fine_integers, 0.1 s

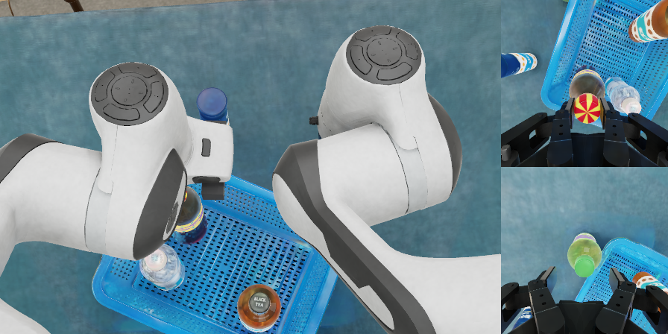R 475 -98 238, 0 0 -100, -100 -3 0, 64. L 436 131 242, -1 0 -100, -100 4 1, 29. Camera 206 28 1081, 30 0 -95, -2 -100 0
47510,-9803,23806,22522,-21872,-45,6378,43591,13121,24193,21728,-22571,-54,2924

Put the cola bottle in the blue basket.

47516,-9830,23792,22527,-21871,-43,6417,43602,13102,24191,21750,-22562,-48,581
